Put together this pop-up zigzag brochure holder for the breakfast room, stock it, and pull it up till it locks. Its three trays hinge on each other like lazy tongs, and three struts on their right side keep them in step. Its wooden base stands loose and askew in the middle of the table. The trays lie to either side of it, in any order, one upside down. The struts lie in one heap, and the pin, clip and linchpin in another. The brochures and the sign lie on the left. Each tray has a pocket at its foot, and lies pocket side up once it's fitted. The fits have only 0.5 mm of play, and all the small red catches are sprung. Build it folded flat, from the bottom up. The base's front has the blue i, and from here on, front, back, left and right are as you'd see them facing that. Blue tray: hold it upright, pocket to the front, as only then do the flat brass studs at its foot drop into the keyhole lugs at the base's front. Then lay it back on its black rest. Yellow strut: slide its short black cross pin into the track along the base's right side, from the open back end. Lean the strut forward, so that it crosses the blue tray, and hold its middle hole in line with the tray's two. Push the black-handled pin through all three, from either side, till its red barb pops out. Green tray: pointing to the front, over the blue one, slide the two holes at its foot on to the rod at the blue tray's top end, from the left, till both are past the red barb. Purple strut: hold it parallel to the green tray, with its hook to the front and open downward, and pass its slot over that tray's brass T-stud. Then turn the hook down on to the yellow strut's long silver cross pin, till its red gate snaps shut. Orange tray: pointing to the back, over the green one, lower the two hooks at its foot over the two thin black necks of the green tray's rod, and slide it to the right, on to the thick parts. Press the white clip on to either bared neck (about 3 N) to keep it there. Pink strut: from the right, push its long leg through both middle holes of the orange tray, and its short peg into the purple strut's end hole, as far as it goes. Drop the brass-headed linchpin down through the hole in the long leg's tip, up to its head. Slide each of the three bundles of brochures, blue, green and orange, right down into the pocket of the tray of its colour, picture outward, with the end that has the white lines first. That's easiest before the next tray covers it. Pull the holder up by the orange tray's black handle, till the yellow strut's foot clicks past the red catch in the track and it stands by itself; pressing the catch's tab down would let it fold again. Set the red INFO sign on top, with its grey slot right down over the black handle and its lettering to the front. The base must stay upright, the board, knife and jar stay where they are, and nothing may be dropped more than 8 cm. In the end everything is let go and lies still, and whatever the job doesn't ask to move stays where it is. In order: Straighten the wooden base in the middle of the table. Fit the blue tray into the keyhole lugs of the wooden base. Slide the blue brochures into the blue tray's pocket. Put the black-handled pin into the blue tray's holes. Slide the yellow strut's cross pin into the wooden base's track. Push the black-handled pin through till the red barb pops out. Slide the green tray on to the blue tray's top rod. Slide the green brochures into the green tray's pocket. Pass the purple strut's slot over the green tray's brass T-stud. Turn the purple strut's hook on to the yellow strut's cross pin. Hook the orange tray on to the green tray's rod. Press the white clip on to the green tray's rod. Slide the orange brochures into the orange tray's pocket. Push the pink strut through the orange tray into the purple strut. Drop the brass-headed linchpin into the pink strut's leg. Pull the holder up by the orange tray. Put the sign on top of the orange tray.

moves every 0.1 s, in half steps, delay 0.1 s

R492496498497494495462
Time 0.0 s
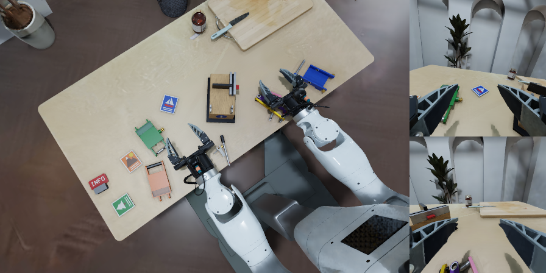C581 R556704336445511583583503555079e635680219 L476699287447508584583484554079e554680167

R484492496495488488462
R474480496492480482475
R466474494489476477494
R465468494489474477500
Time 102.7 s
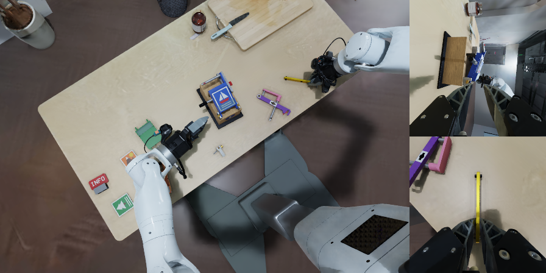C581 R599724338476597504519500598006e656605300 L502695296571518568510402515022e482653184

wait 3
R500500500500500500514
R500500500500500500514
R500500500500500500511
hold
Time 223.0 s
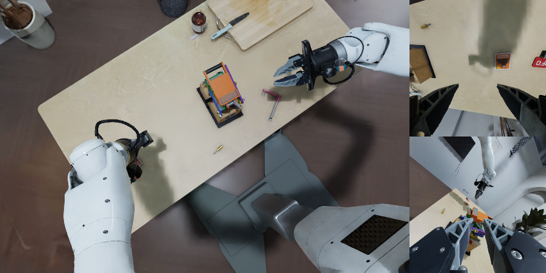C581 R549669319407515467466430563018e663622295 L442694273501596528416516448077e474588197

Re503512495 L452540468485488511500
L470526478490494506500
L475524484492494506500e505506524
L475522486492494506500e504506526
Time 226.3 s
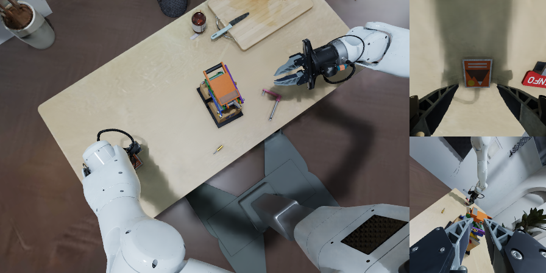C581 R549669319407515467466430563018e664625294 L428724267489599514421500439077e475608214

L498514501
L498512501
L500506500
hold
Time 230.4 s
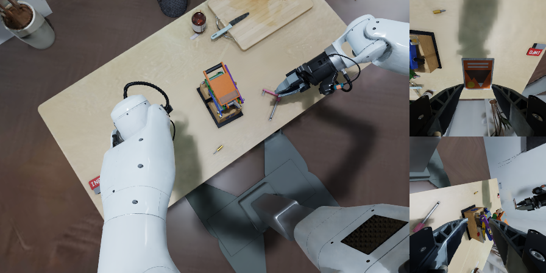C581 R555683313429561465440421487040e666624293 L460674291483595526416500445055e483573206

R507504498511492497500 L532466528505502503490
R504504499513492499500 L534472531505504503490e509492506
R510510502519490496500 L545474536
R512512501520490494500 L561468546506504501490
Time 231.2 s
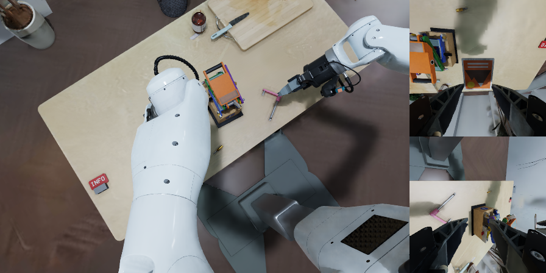C581 R560688314437573472438432462040e667623292 L478665304481593531415500448055e490569212

R507506498513492497500 L538492530
R507506498513492497500 L538500530503502503490
R510510502517490496500 L548506538505502503490e511510529
R510512500520490494500 L565510547505504503490e515514539
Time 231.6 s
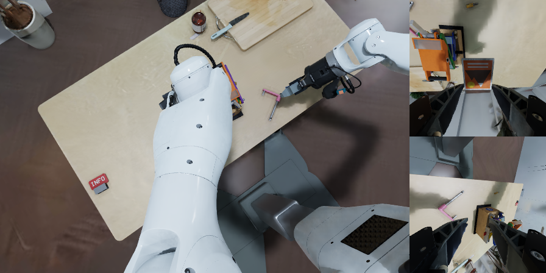C581 R562690315441578478438439450040e668622292 L487665310480592534414500449055e493569218

R504508499511494497500e502486500 L540506530
R507508498511492497500e501486502 L540508530504504501490
R512512503518490494500 L546510540506502501490
R512512503520488494500 L561516544503504503490
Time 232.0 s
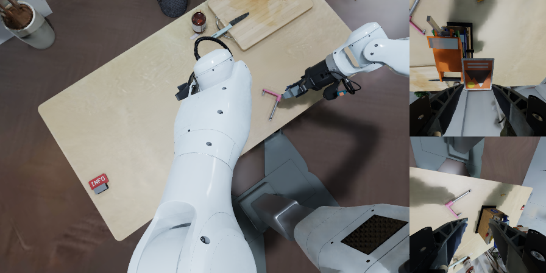C581 R564693316445582484439448440040e668621291 L496668317479591537413500450055e496571224

R507508498513492499500 L539508528
R509512498515492496500 L538512530504502501490
R516520502525486492500 L544516537506502501490
R511514498518488494500 L541516528
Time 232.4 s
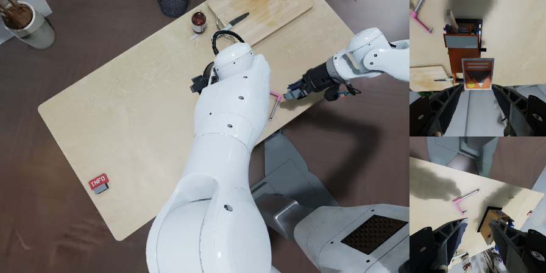C581 R566695318450586493442461429040e670620291 L504671323479590539412500452055e500573230

R511516497518490494500 L523520516
R516522502527486492500 L509528513
R518526500529482491500 L509522506
R518526500529482491500 L501506502
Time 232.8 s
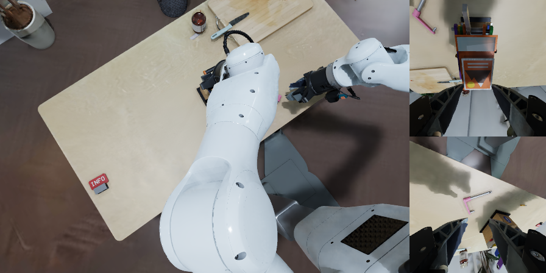C581 R569698319454589503446475419040e671620290 L508675325479590539412500453055e503576234

R516526500531484491500 L499496504
R517526498529484491500 L499496504
R510518492515490496500 L499496504
R507516496514492495500 L499496504
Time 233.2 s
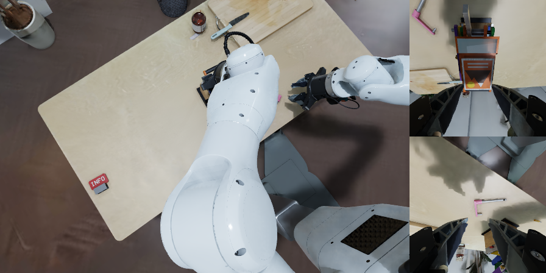C581 R572703321458589518455496411040e672621288 L508676325479590539412500453055e503577235

R508516502516490494500 L499498504
R503514495511492497500 L500498502
R498512493
R497514497
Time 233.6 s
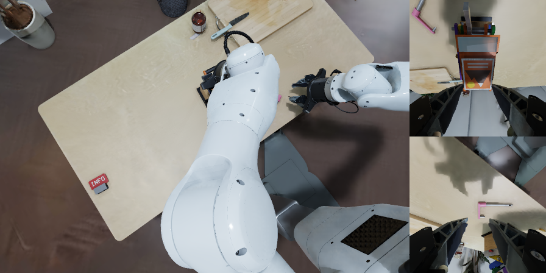C581 R573705321459588524459506409040e672621288 L508675326479589540412500453055e503576235

R494516501500498498500
R494518499e487498511
R495514497e489496510
R498506500
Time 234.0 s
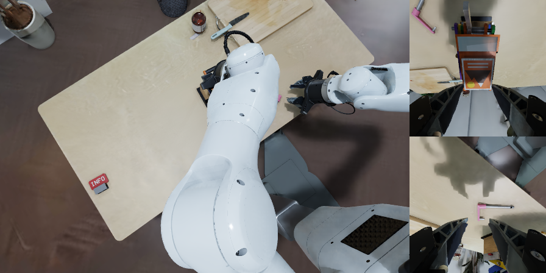C581 R573708322460588524460507409040e671622289 L508675326479589540412500453055e503576235

hold
hold
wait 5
L501504496
L504508493
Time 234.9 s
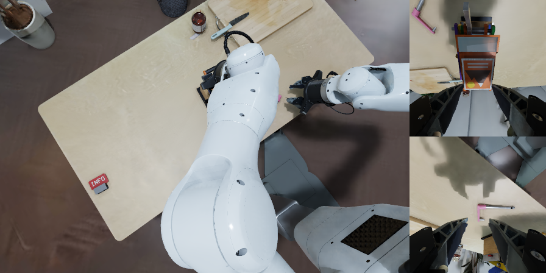C581 R572708322460588524460507409040e670621290 L508676326479589540412500453055e503576235

L503506495
L503504495
L504502493
L504502491
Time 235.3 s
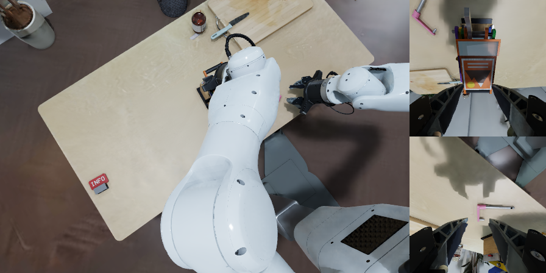C581 R572708322460588524460507409040e670621290 L509677324479589540412500453055e503576235

L502502492
L505504489
L505504487
L502502490
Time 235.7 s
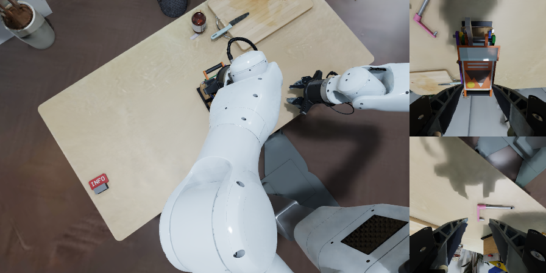C581 R572708322460588524460507409040e670621290 L510677323479589540412500453055e502576234

L502502490
L505504489
L504504491
L502502490
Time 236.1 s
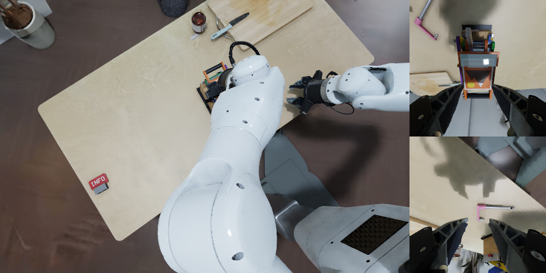C581 R572708322460588524460507409040e670621290 L511678321479589540412500453055e502575233

L503502488
L502502490
L501502494
hold
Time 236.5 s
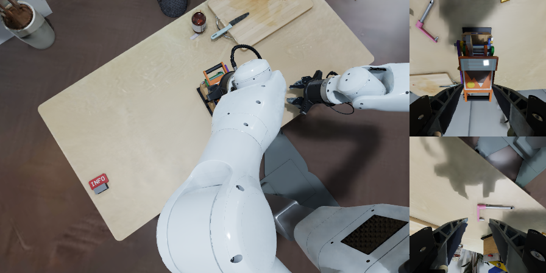C581 R572708322460588524460507409040e670621290 L512678319479589540412500453055e502575233

hold
hold
L499500498498500500514
L498500500498500500509
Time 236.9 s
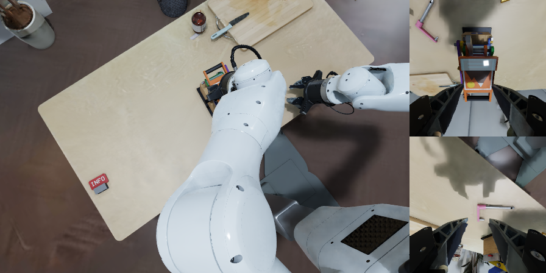C581 R572708322460588524460507409040e670621290 L512678319479589540412500453056e502575233

L500500500500500500507
hold
hold
hold
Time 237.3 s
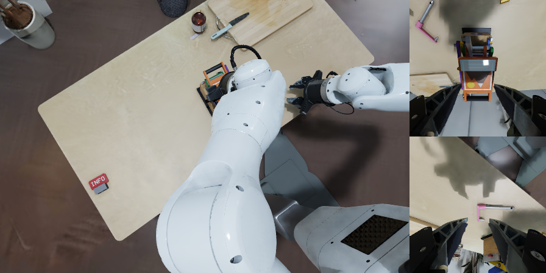C581 R572708322460588524460507409040e670622290 L512678319479589540412500453064e502575233

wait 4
R493514504500500498488
R484530508501500496488
R481542510499500496493
R483542510
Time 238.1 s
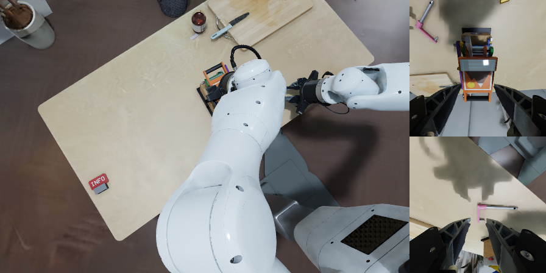C581 R569713323461589524460508409028e666624292 L512678319479589540412500453064e502575233

R487538509499500496500
R490530506
R493524504
R497520505
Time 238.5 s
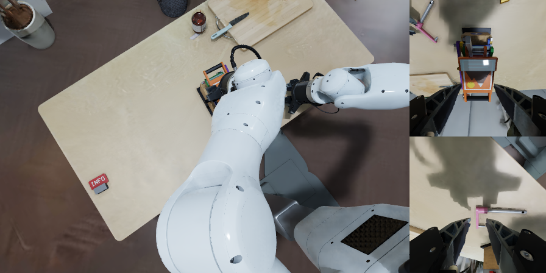C581 R567719324463590524460508409028e662627295 L512678319479589540412500453064e502575233

R497518503
R497516503
R498510501
R498512501
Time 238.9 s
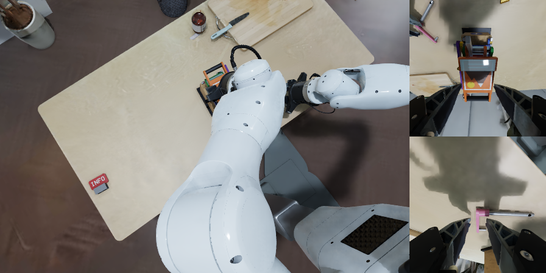C581 R566721325463590524460508409028e660628296 L512678319479589540412500453064e502575233

R497514503
R498512501
R500506500
hold
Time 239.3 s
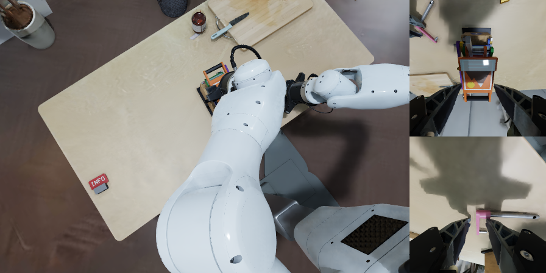C581 R565723326463590524460508409028e659629296 L512678319479589540412500453064e502575233

hold
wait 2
R502502500500502500472
R502502500500502500472
R500500500500500500485
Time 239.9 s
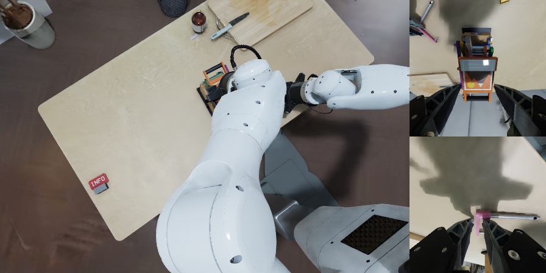C581 R565723326463590524460508409005e659629296 L512678319479589540412500453064e502575233

hold
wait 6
R500476500 L504478491
R500454500 L509456480
R489434512496512499496 L489444471509502488500
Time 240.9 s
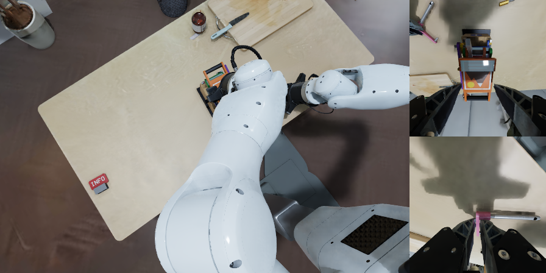C581 R566719325463590524460508409005e659628296 L512675317479590539412500453064e499573228

R482428516493524496496 L465450465516502475500
R467426525493528496496 L437470462518498469500
R463434526493528496496 L432486465518498469500
R474458521496518499496 L452498476511498480500
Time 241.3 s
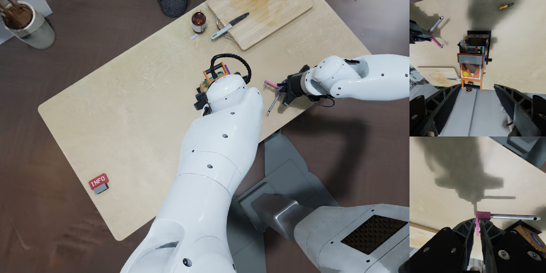C581 R562707329472593524443504418005e656626298 L504668311498586551413523456064e488572213

R474462523494518499496 L452500478511498480500e451532437
R473458526491526496496 L446498477517500473500
R472460524496518499496 L450504478511496478500
R474460524497520497496e458474519 L457506481508498483500
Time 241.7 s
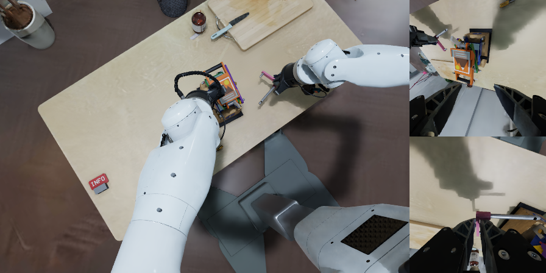C581 R557700332476595522433501425005e649625302 L496667307509581558417538459064e479577201

R471456528491528494496e443468523 L459500484513500480500
R459442535493530494496 L451502482511496482500
R467452533493528496496 L464504485507498487500
R474464524495520497496 L477502492504500493500
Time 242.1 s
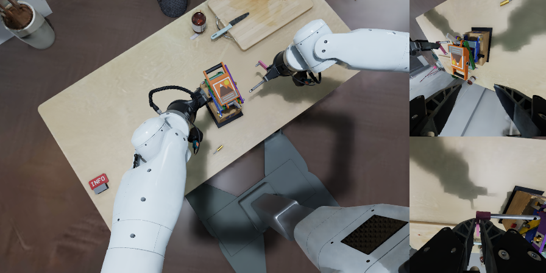C581 R551692337484597520421500439005e639620305 L489667304519575563423551462064e475583192

R477472519497516497496 L485504494
R478476513496514499496 L494502501
R481480510496512499496
R487484509499510498496e476474505
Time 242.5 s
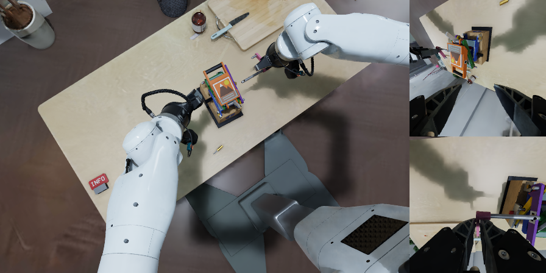C581 R547686340489598518414499450005e631617307 L486668304520574564424553463064e474584191

R487490503500506500496e481472504
R489494502
R488498497499502498496
R485498494
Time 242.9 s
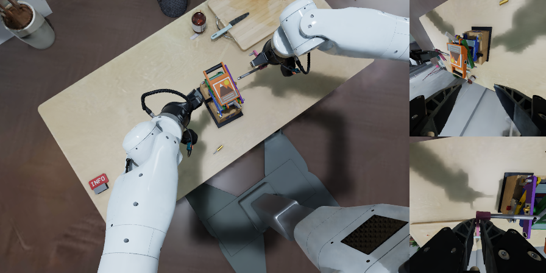C581 R544684340489598518412499452005e627614307 L486668304520574564424553463064e474584191

R486498497
R494500499
Re498488500
Re500488500
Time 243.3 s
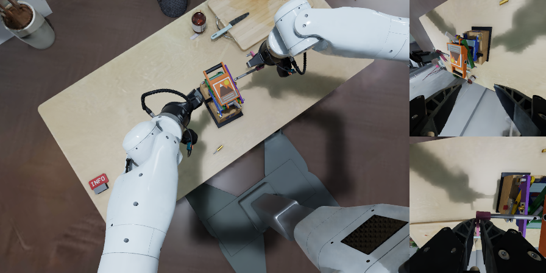C581 R542684339490598517412499452005e625613307 L486668304520574564424553463064e474584191

hold
hold
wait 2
R499498498499502498496
R497496495
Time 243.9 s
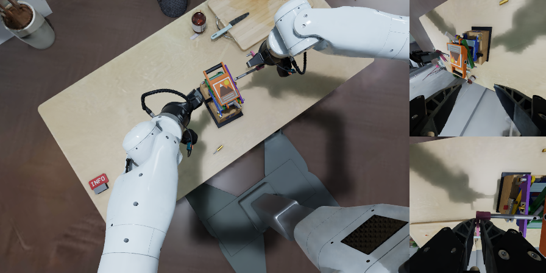C581 R542684339491598517412500453005e624612307 L486668304520574564424553463064e474584191

R495494497499500496496
R497494497499498494496
R495494497e484474498
R492496498e488472499
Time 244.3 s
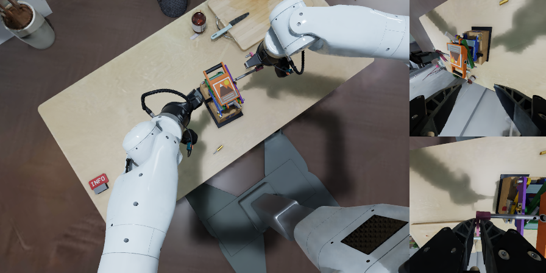C581 R541683338493599515412501452005e622610307 L486668304520574564424553463064e474584191

R497496503
hold
hold
hold
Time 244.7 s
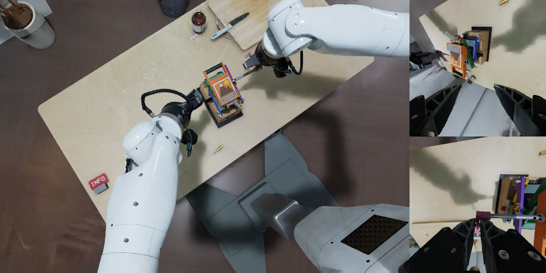C581 R541683338494598516412502452005e620608307 L486668304520574564424553463064e474584191

R500500500
R498500500500500502496
R496500499
R495500497
R493500496
R491500496e492486498
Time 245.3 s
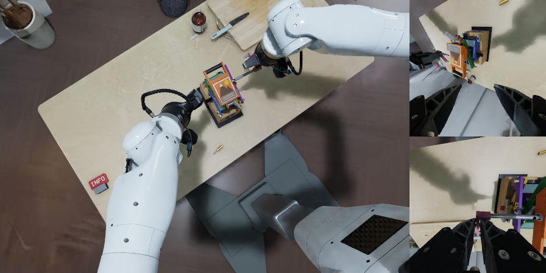C581 R540683337493598516412501452005e620607307 L486668304520574564424553463064e474584191

R493500496e492484498
R494500499
R491500496
R487500493
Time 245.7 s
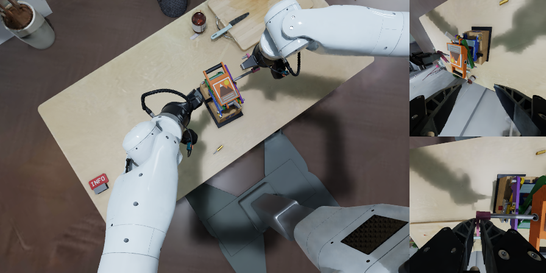C581 R538683337493598516412501452005e618606307 L486668304520574564424553463064e474584191

R489500493
R489500495
R487500495
R491500494
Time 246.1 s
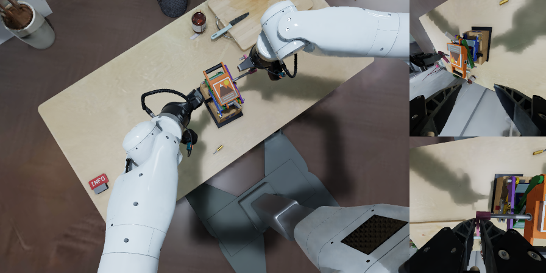C581 R536683336493598516412501452005e616605307 L486668304520574564424553463064e474584191

R491500494e490488498
R487500493e488488497
R489500495
R491502496
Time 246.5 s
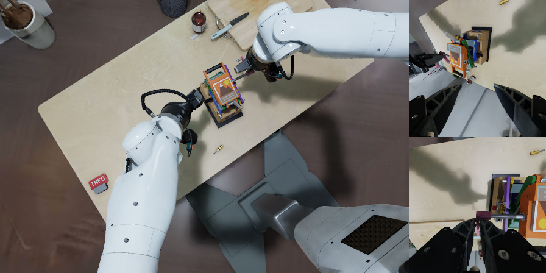C581 R534683334493598516412501452005e614604306 L486668304520574564424553463064e474584191

R489502493
R489500493
R489502493
R489502493
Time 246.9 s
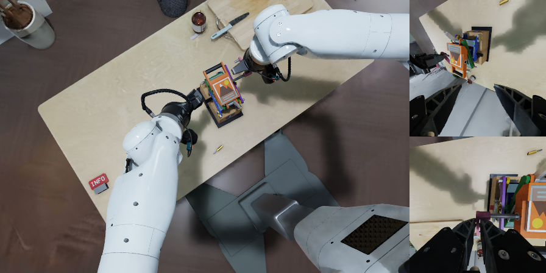C581 R532683333493598516412501452005e612604306 L486668304520574564424553463064e474584191

R491502494
R489500493
R487500493
R489502493
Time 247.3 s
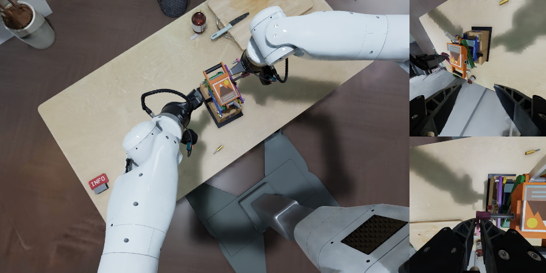C581 R530683332493598516412501452005e611604306 L486668304520574564424553463064e474584191

R489502493e488490497
R487500493e486488497
R491500496
R496500499
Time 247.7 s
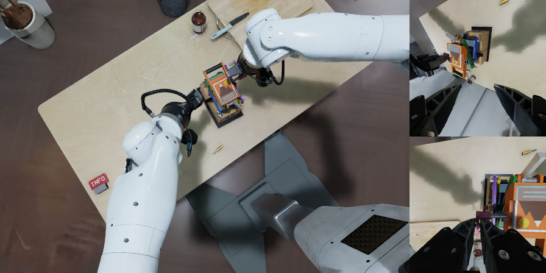C581 R528683331493598516412501452005e608603305 L486668304520574564424553463064e474584191

hold
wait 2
R497500497500500502506
R497498497
R495498497
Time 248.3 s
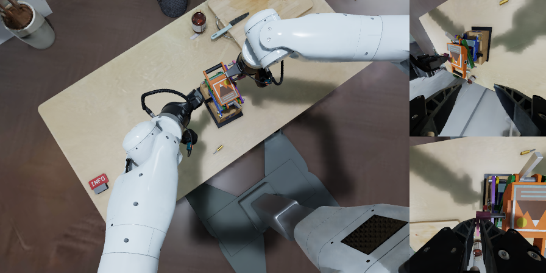C581 R527683331492598516412501452005e608603305 L486668304520574564424553463064e474584191

R495498497
R493500496
R493500496
R493500496
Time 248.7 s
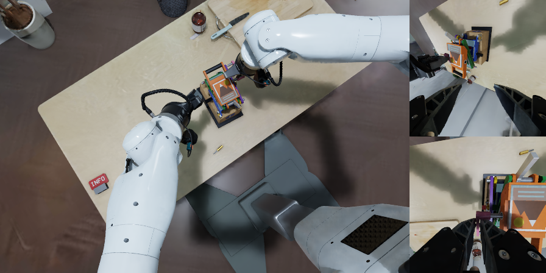C581 R526683330492598516412501452005e607603305 L486668304520574564424553463064e474584191

R493500494
R493500494
R493500494
R491500496
